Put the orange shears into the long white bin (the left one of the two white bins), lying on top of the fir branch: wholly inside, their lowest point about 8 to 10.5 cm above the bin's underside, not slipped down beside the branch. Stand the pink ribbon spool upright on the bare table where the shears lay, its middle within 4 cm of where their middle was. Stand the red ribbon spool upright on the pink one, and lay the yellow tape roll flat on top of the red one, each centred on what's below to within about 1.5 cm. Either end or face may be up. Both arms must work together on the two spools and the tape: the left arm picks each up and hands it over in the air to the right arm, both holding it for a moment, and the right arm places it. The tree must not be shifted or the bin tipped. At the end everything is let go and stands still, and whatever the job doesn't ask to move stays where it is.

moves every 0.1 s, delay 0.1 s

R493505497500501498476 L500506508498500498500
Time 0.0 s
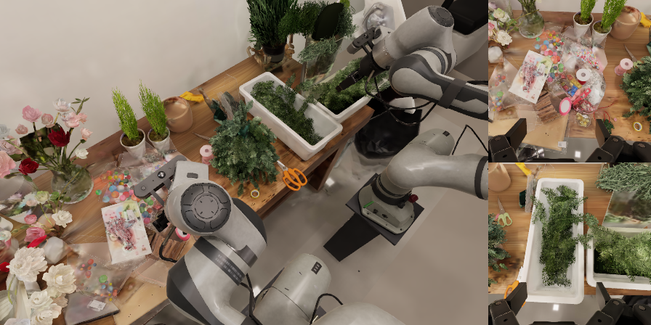C558 R590666438470588535575499567088e678619317 L454662318465585538573499569088e570620220

R486510493500502496476 L500511516496500497500
R470523486501504493479 L499524535491501494500
R459530482503505491490 L497531548489501492500
R454538477504505491500 L496537556489500491500
R455537477503505493500 L494534555490499492500
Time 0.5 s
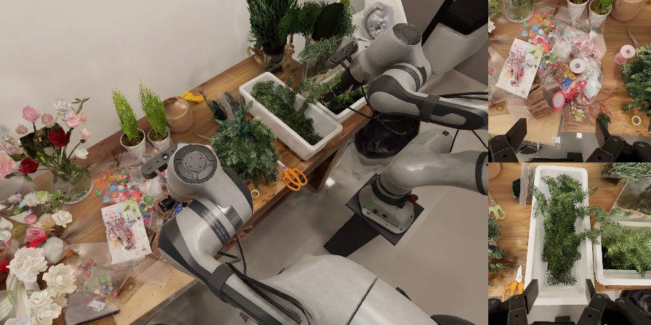C558 R577677431482590539578489562064e672614320 L455674333474593526574502568088e557606232

R459539477503504495500 L496534552491498493500
R459540476504503495500 L496535553492498493500
R461543475505502497500 L494537554493498494500
R463543476506502498500 L492536552494497494500
R467545476506501500500 L493535553496496495500
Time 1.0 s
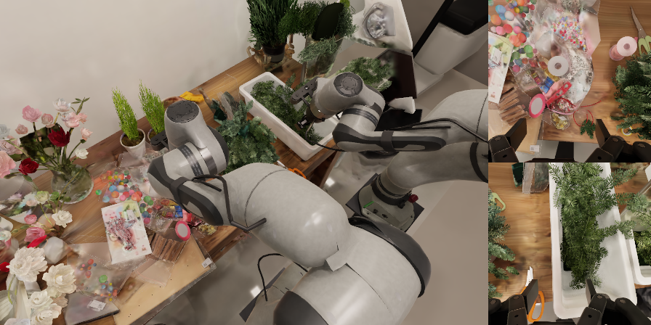C558 R555700417492588546580477556065e654604326 L453696363487599510571502570088e529594264

R470546474505501500500 L494535553497496496500
R477546472502501502500 L497536553497497497500
R482546471500502503500 L499536554498498497500
R489546470497503504500 L501535555
R493547468496504504500 L502534554499498499500
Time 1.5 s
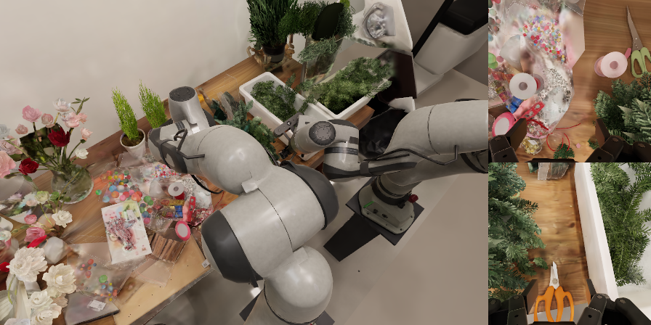C558 R544724401491587548582479553065e637600330 L452715390494600506568500573088e507601289

R500546466493504505500 L505533553
R505546464490504505500 L506533554500500500500
R511542466488505506500 L505528546501500501500
R512537469488505506500 L505523538502500502500
R509525479492503504500 L503513525
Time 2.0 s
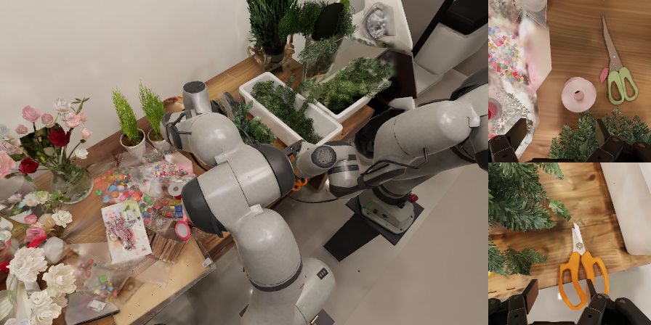C558 R547745385487593535588494548065e626598336 L456730413494600506568500573088e497613307

R506516485495502503500 L502508516
R501506494 L499503506
R501502497 L499501502
hold
hold
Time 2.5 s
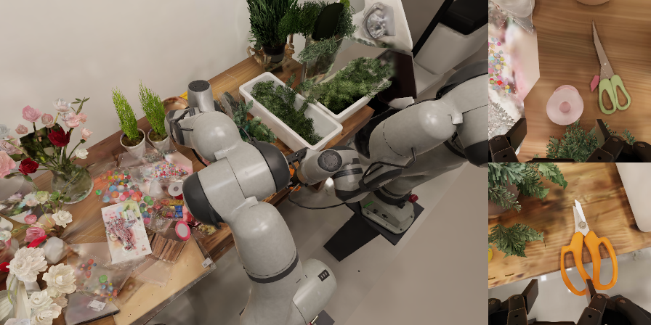C558 R549750381485594530589500546065e620598339 L457734418493599507568500573088e496617312

hold
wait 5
R498502506500499500500 L499507501
R496503512501498499500 L499514502
R492506527502497499500 L498525503
R489508536503496500500 L497531504501501501500
